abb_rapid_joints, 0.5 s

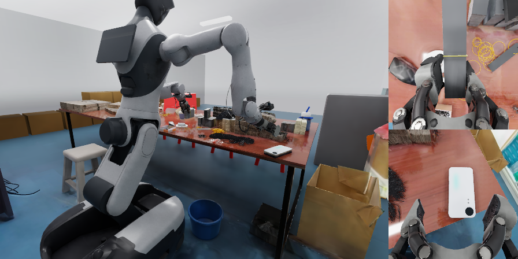R joints -121 16 47 -93 34 1 -47, 280 -658 128, 75 -36 -55, -38 -92 8, 103. L joints 62 -88 -56 -89 86 37 -71, 503 83 138, 57 4 -82, 6 -100 0, 30. Camera -735 -868 381, 79 56 -25, 58 -81 1
T_ROB_R: MoveAbsJ [-120.6,16.2,47.0,-93.4,33.5,1.1,-46.9], vmax, fine, tool0;
T_ROB_R: g_MoveTo 103.4;
T_ROB_L: MoveAbsJ [61.6,-87.9,-56.0,-89.1,85.8,36.6,-70.7], vmax, fine, tool0;
T_ROB_L: g_MoveTo 29.6;

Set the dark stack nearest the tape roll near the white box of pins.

T_ROB_R: g_MoveTo 104.1;
T_ROB_L: MoveAbsJ [72.6,-72.5,-55.0,-107.2,70.4,4.4,-66.6], vmax, fine, tool0;
T_ROB_L: g_MoveTo 0.0;
